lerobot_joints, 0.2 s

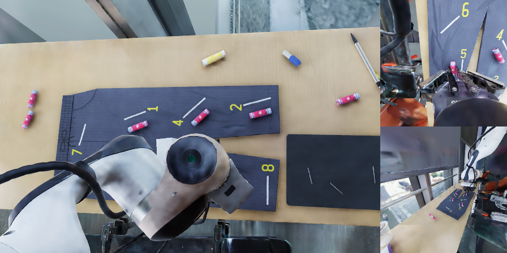R joints 28 33 -36 -132 43 153 44, 489 -110 28, -1 -1 -100, 100 6 -1, 13. Camera 454 -191 850, 17 18 -97, 5 -98 -17
{"j1.pos": 28.4, "j2.pos": 33.0, "j3.pos": -35.7, "j4.pos": -132.3, "j5.pos": 43.0, "j6.pos": 153.3, "j7.pos": 44.2, "grip.pos": 16}

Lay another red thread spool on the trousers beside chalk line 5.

{"j1.pos": 27.9, "j2.pos": 32.9, "j3.pos": -35.3, "j4.pos": -132.0, "j5.pos": 43.3, "j6.pos": 153.4, "j7.pos": 43.9, "grip.pos": 0}
